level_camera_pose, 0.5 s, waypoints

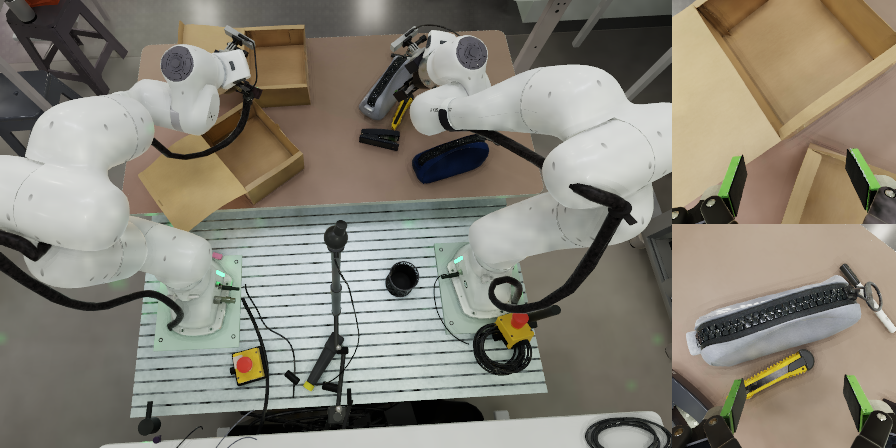R 207 966 789, -21 85 48, 73 -19 65, 83. L -259 940 765, 16 83 53, 89 11 -45, 83. Camera 1081, 0 94 35, 100 0 0
R552741447479585548573481565083 L435735441516583553589511455083

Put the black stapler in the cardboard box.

R547744441481592536562483577083
